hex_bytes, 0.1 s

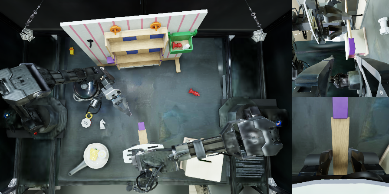R 2 735 -135, 4 100 -2, 99 -4 14, 33. L -63 726 5, 55 1 -83, 0 100 1, 36. Camera 855, 1 99 11, 100 -1 0

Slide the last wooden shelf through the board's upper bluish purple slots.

8147FF7F080380F773FFF7FF7FC805800800800627
